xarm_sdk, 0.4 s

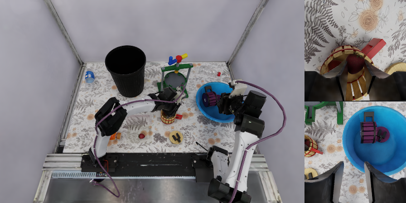R 226 -324 276, 85 15 -51, 17 -98 0, 39. L 281 -109 64, 25 -57 -78, -81 -57 15, 28. Camera -177 8 961, 51 1 -86, 1 -100 -1
right.set_servo_cartesian([226.2, -323.6, 275.5, -179.9, -59.3, 9.9])
right.set_gripper_position(383)
left.set_servo_cartesian([281.2, -108.6, 64.0, 169.0, -37.4, -48.3])
left.set_gripper_position(269)

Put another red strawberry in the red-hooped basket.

right.set_servo_cartesian([226.3, -323.6, 275.6, -179.8, -59.3, 9.8])
right.set_gripper_position(391)
left.set_servo_cartesian([279.9, -100.8, 38.2, 169.2, -36.4, -49.0])
left.set_gripper_position(414)
